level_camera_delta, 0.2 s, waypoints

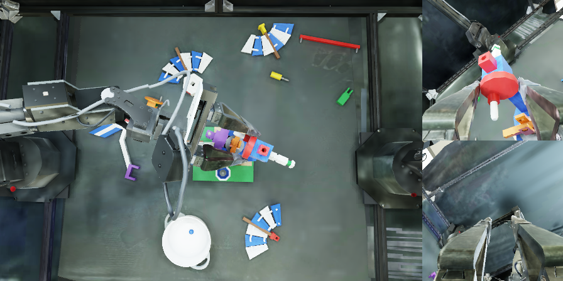R 78 306 -238, -97 -16 -17, 6 -89 45, 20. L 52 423 31, 94 23 -27, -35 51 -79, 42. Camera 694, -2 100 9, 100 2 0

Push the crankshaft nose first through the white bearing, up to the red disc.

R500500500500500500501 L500500500500500500514
